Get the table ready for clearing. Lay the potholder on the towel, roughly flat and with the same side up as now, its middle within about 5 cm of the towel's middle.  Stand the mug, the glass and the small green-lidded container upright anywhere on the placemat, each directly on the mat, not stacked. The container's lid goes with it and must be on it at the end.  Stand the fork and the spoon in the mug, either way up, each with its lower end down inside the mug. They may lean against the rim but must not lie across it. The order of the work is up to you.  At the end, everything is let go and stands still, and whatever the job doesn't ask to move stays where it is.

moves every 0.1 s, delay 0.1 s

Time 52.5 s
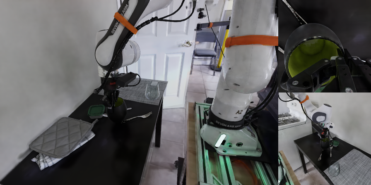C533 R464613382495598481466481408008e553473365

R512484539499498502493
R512484539499497502493
R511484539498497502493
R510484540498497502493
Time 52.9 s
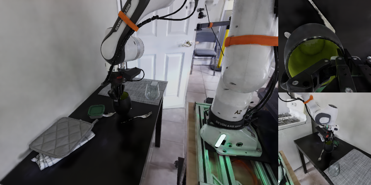C533 R470613395495598482466481408008e555473367

R509484541499497502493
R507484542499497502493
R506484542499497502493
R506485543499497501493
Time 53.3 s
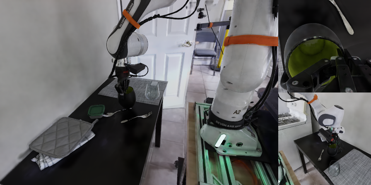C533 R476612408494598481465480408008e556473370

R505487545499496501493
R505489546499496501493
R505491547499496501493
R505492548499496500493
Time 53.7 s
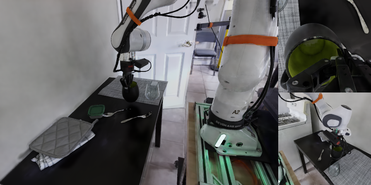C533 R481611421493598481465480408008e557474373

R504492548499496500493
R499492535499496500493
R497494532499496501493
R497496528499496501493
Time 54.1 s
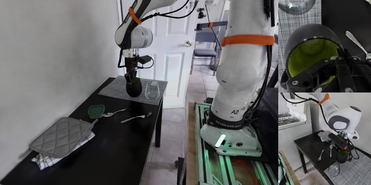C533 R485611433494598481465480408008e556475378

R497497527499496501493
R496501523499497501493
R495504518499497501493
R493505513500496501493
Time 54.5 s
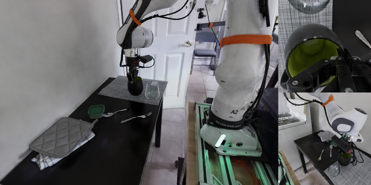C533 R487614439494598481465480408008e554477381

R491504511500496501493
R489501510500497501493
R488500511501497502493
R489500510501497502493
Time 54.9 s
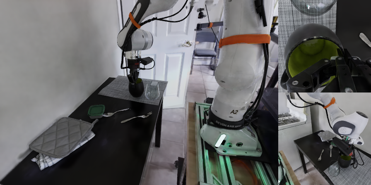C533 R488617439495598479466479409008e553478383

R489501510501497502493
R489501509501497503493
R488499509502497503493
R488497509502497503493
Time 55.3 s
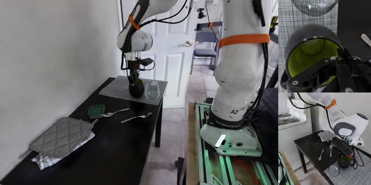C533 R488618440496598479466479408008e552479384

R488497508501498503493
R489497508501498503493
R489497508501498503528
R489497506501498502528
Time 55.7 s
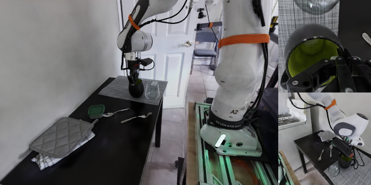C533 R487619441495598480467479408008e552479384

R491497504500499502527
R495499500500499501518
R498502497499500500509
R500503496
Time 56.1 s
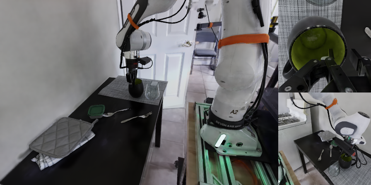C533 R485617443493598481469480407036e551480385

R501502496
R501501498
hold
hold
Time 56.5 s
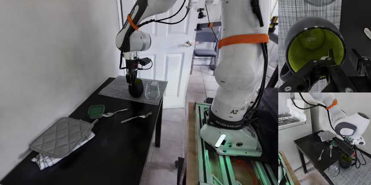C533 R485618442494598480468479407036e551480385

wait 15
R501487501
R501475502
R499462503
R498453504
R487460500496498502507
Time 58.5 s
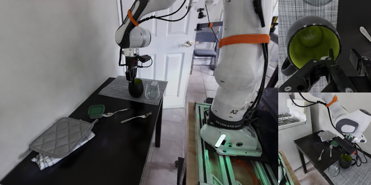C533 R484610442493598479469478408036e553478383

R476469496491496505507
R465487492488494507505
R457501490486493509500
R454514491485492509500
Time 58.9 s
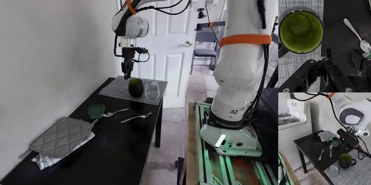C533 R476600438488594469473467410043e554478383

R452522492485491509500
R452526494485491509500
R451528495485492510500
R452529495484492510500
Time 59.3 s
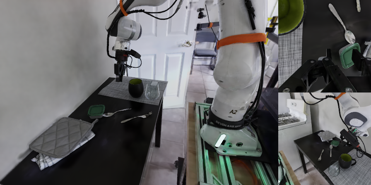C533 R463604433482587454482451414043e547484390

R452530495484492510500
R454531496485492510500
R457531498486493509500
R466527500489494508500
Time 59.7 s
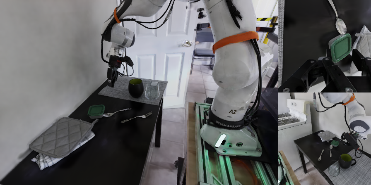C533 R451610429479577440492437422043e541495399

R471525501491495507500
R476522501492495506500
R478519501493496506500
R481518501494496505500
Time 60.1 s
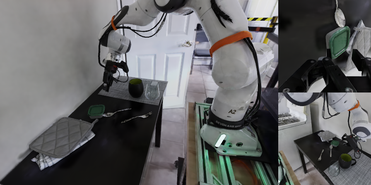C533 R444615428477570433499430428043e537504405

R484517502495497504500
R487516502497497504500
R489515502497498504500
R489515501497498503500
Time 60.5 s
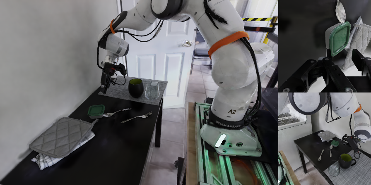C533 R441617427476567429502428431043e535509408

R490514501497498503500
R490515501497498503500
R493513501498498503500
R495512502
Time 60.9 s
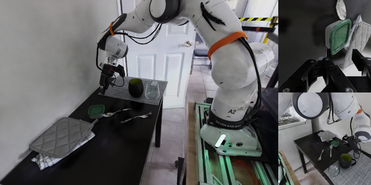C533 R439618427476564427504426433043e534512409

R497511502
R497510502
R498509502
R498509501
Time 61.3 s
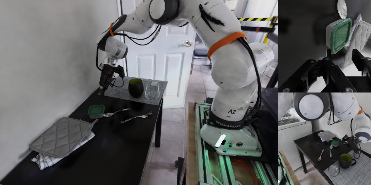C533 R438619427476564427505426433043e533514410

R499509501
R499507501
R499504501
hold
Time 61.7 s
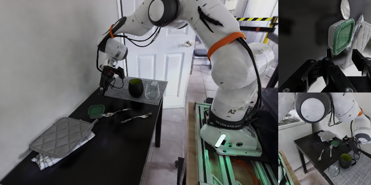C533 R438621427476563427506425434043e533515410

hold
hold
hold
hold
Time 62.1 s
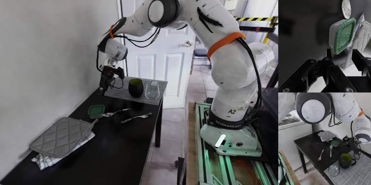C533 R437621427476563426507425434043e532516410

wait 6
R499506492
R498512485
R496520477500499499500
R494527473
R492529475
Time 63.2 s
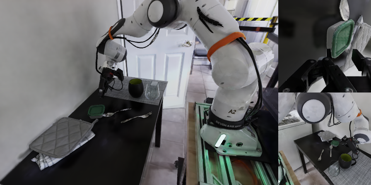C533 R437624422478562425507424435043e531516409

R491528478
R492525481
R492522484
R493519487
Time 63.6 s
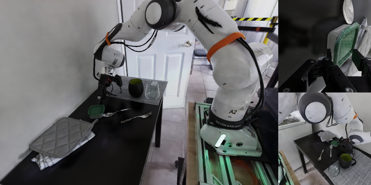C533 R435630415479563425506424435043e529518408

R494517490
R495513494
R496509498
R497507501
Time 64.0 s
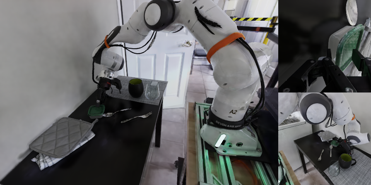C533 R434633412479563425506424435043e528518408

R497506502
R498505501502500501460
R499503500501500501460
R500502500500500500461
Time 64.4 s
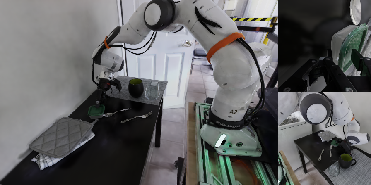C533 R433634412477563426507425434031e528519408

R500501501500500500470
R502503501501500500474
R502503501501500500474
R502503501501500500474
R502503501
R502503501
R502503501
R502503501
R501492501
R501480501
R501469500
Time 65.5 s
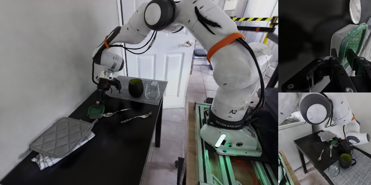C533 R433633412477563426507425434024e528518407

R502459499500500499477
R503464498500500499482
R505471497499500498488
R507480496498500497491
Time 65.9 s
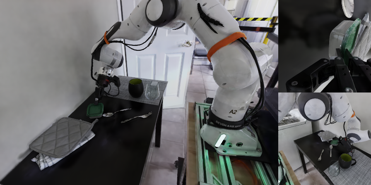C533 R432627413476565428509427432010e529515407

R507486495498500497491
R506487496497500497491
R505487496498500497491
R504486497498500497491
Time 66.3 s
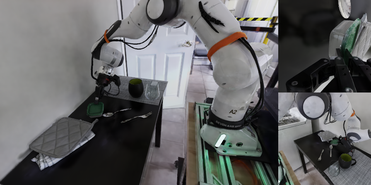C533 R433626413476564427508427433010e530513406

R503489498
R503493498
R502498499
R502502500
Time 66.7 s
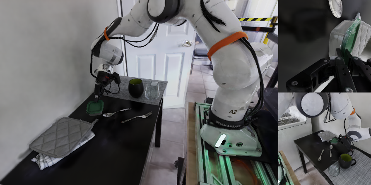C533 R433622412477564426507426434010e530511406

R501503500
R500503501
R499502501
R499502501
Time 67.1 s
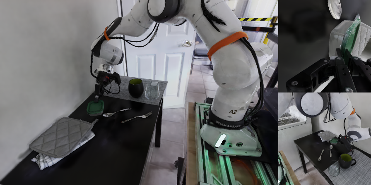C533 R434623412478564426507426434010e531511406

R499502501
R498502501
R498501501
R498501501
R498501501
R498501501
R498501501
R498501501
R498501501
R498501501
R496499512500502500491
R495496523500504500491
R494493535500507500491
R495492543499508500491
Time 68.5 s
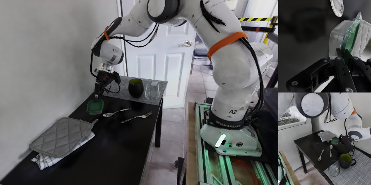C533 R432622416475564428505426433010e531513407

R497491546499508500491
R497492546499508500491
R499493546498508500491
R500494545498508500491
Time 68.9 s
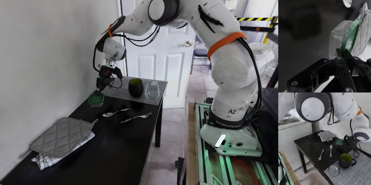C533 R432619431469565431499427432010e533515410

R503496544498508500491
R505497544498509500491
R508498543498509500491
R510499543498509501491
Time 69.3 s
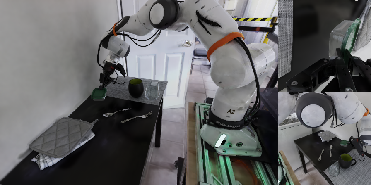C533 R435619445463565434493427432010e535519414

R512500541498509501491
R514500540498509501491
R517501537498509501491
R519502536498509502491
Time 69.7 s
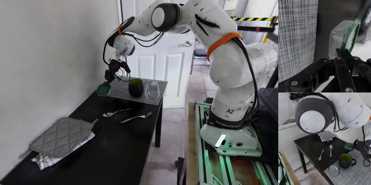C533 R441620458458566437487427433010e539522418

R522504533498509502491
R524505532498509502491
R516503521498507502491
R514506518499506502491
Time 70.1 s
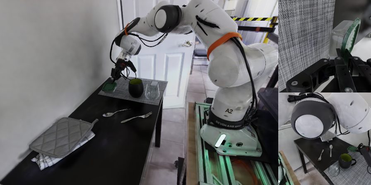C533 R449622468453565440480427435010e543523421

R511509514499506502491
R510511512500506503491
R507513510500504503491
R504515508501503503491
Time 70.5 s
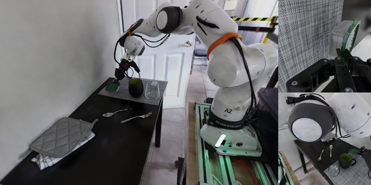C533 R453625472451564442477426437010e545524422

R501514506501502503491
R498513505502501503491
R497510506502501503491
R496509506502501504491
